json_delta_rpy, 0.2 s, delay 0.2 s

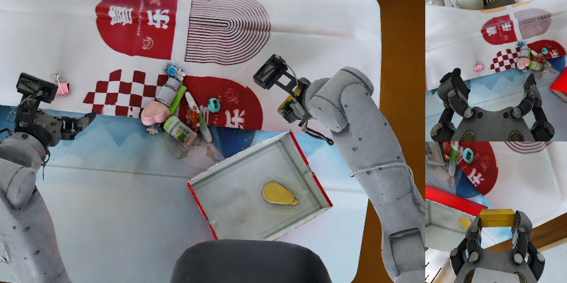R 513 -120 154, 22 24 -95, 80 -60 3, 67. L 452 362 225, 77 -19 -61, -25 -97 -2, 121. Camera 189 32 1287, 19 2 -98, 8 -100 0

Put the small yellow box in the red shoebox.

{"right": {"position": {"x": -37.0, "y": 12.5, "z": -0.3}, "rotation": {"roll": 0.5, "pitch": 0.5, "yaw": -5.9}, "grip": 0.21}}
